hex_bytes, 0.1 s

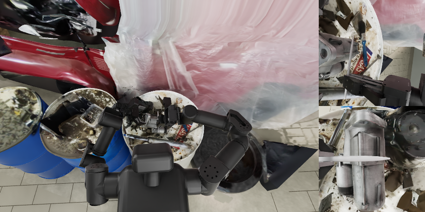R -9 1025 500, -35 93 14, 93 34 10, 8. L -90 1004 555, 82 57 7, 9 0 -100, 107. Camera 1176, -1 85 53, 100 1 0

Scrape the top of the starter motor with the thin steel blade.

7FA7FF81C800800800FFF8057F3816800800800403
